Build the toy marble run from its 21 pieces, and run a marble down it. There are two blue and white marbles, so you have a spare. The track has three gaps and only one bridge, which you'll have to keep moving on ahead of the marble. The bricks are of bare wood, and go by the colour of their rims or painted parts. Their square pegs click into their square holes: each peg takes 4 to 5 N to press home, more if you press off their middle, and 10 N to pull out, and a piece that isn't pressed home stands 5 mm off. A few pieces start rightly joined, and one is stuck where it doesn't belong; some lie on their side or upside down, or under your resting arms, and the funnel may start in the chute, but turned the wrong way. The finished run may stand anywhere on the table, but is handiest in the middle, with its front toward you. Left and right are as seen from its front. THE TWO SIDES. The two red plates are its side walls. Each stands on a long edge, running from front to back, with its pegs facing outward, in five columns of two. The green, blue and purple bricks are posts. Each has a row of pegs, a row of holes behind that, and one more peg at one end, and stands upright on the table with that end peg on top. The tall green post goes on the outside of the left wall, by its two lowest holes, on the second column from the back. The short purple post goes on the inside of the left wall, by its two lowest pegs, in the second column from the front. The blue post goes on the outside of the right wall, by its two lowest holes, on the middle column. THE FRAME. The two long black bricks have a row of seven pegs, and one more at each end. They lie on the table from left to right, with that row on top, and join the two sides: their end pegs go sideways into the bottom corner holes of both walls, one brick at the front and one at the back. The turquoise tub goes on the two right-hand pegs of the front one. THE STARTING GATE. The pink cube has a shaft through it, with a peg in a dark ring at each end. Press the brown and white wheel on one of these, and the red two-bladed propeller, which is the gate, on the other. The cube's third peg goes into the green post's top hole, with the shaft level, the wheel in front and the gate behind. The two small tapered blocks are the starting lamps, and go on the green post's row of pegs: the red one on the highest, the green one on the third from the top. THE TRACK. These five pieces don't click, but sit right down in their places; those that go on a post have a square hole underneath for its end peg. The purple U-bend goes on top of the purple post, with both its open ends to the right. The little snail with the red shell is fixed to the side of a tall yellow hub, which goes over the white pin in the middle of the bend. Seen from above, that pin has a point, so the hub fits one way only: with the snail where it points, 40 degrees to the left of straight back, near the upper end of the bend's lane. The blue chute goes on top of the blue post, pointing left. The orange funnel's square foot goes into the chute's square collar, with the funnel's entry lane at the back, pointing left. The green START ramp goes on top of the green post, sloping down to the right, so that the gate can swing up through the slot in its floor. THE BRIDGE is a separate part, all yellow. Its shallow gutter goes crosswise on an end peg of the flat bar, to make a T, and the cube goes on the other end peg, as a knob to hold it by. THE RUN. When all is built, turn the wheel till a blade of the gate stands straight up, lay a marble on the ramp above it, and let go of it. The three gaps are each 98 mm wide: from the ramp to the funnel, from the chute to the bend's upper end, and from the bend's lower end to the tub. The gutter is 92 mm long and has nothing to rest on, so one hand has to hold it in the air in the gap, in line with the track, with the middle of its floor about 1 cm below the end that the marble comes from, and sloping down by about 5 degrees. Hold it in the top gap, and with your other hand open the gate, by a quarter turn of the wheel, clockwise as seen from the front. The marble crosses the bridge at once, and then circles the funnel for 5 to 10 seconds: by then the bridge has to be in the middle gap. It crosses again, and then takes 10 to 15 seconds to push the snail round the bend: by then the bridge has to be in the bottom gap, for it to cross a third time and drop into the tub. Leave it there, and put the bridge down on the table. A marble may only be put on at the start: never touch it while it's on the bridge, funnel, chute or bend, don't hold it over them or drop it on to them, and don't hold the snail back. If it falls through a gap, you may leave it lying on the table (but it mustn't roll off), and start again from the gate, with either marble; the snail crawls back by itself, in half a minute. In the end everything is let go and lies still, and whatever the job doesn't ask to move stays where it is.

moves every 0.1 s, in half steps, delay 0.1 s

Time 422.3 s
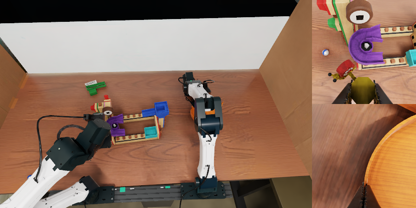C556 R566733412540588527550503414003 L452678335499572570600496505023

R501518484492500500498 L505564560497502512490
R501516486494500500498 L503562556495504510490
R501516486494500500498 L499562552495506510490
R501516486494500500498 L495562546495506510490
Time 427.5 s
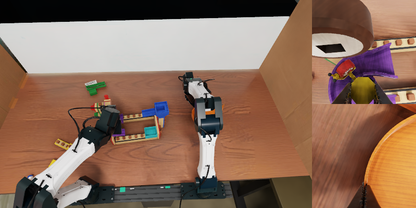C556 R565731406539591515554491416004 L453701359495572569600502505023

R436370532518462509498
R426366528518456509498
R434378524518462509498
R431376522518460509498
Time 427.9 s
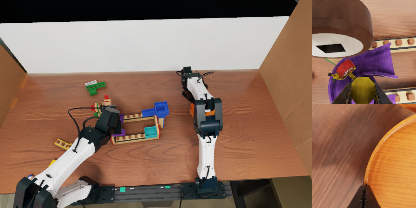C556 R559722406533593518567491426004 L453701359495572569600502505023

R429374514516456509498
R437382514518462509498
R433376510520460509498
R430370502519456511498
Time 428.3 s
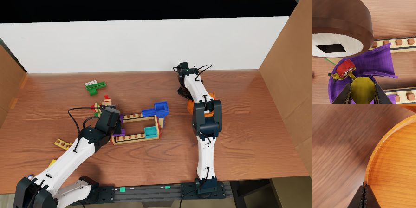C556 R551714405526594520579491439004 L453701359495572569600502505023

R438380504520462509498
R434374498521458511498
R432372492519456511498
R440382493520462509498
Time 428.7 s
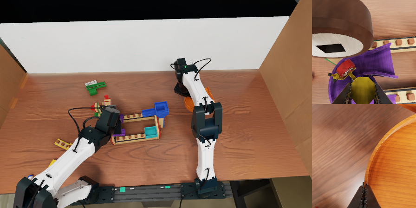C556 R544706403519596522589493454004 L453701359495572569600502505023

R436378490521458511498
R435374480521456511498
R443384483519462511498
R439380478523458511498
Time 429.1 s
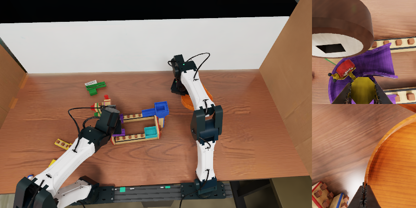C556 R538698399512596523596495471004 L453701359495572569600502505023

R436380470521452513498
R447396473519462511498
R441398473523458513498
R438404464521454513498
